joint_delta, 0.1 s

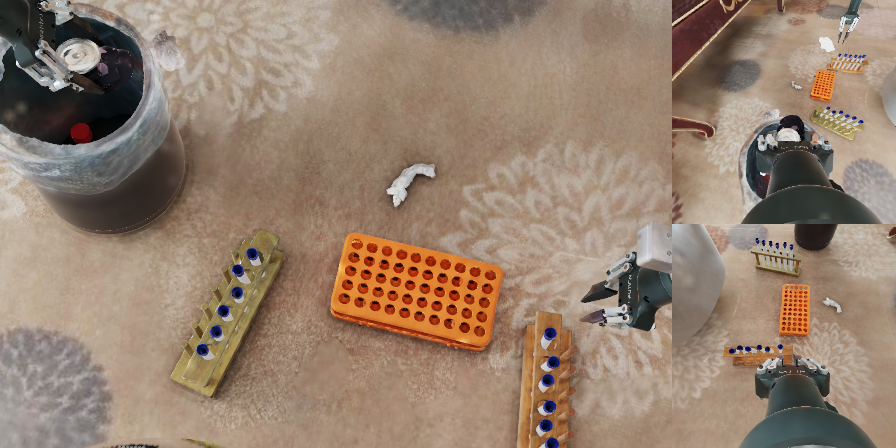R joints -22 51 -20 67 -14 -3 -72, 478 -227 179, -5 34 -94, 99 14 0, 26. L joints 7 -28 30 -57 -21 5 68, 545 444 327, 24 -45 -86, -92 -40 -4, 68. Camera 87 -15 1212, 36 12 -92, 31 -95 0

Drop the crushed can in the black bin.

R500500500500500500500499 L495490498554498484512460
